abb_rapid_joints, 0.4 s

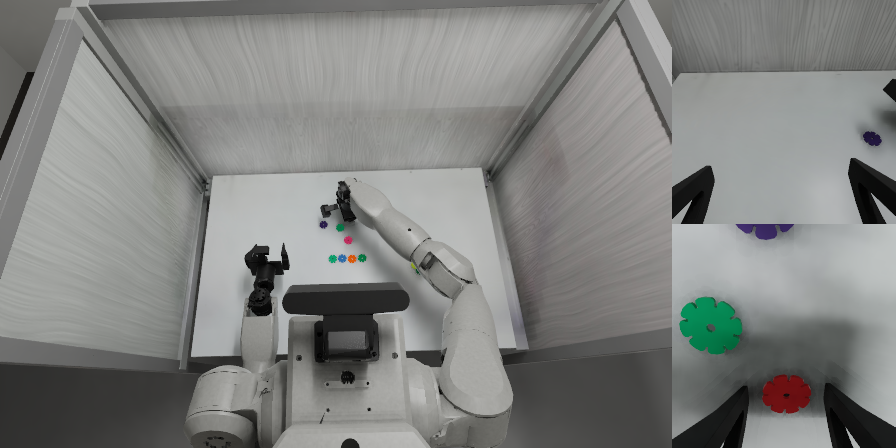R joints -44 -17 62 63 39 -24 78, 634 -25 13, 1 0 -100, 96 27 1, 50. L joints -30 3 2 -125 4 26 0, 452 242 163, 94 -1 -35, 0 -100 2, 89. Camera 39 8 1313, 39 1 -92, -1 -100 -2
T_ROB_R: MoveAbsJ [-44.3,-17.1,62.4,63.4,39.3,-24.2,77.9], vmax, fine, tool0;
T_ROB_R: g_MoveTo 50.5;
T_ROB_L: MoveAbsJ [-29.9,2.8,2.1,-125.2,4.1,25.6,0.4], vmax, fine, tool0;
T_ROB_L: g_MoveTo 89.0;

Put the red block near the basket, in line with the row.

T_ROB_R: MoveAbsJ [-44.0,-16.6,62.2,62.3,39.2,-23.6,77.5], vmax, fine, tool0;
T_ROB_R: g_MoveTo 22.7;
